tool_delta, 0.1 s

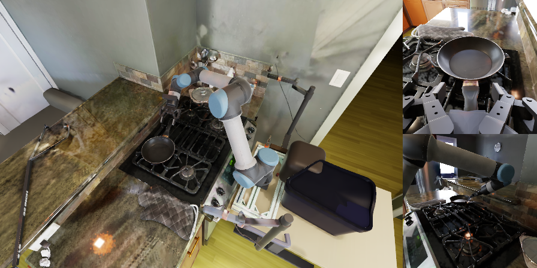R -214 907 869, -22 55 -81, -96 0 26, 68. Camera 1072, 0 76 65, 100 0 0

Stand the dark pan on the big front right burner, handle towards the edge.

R495501509500500500499
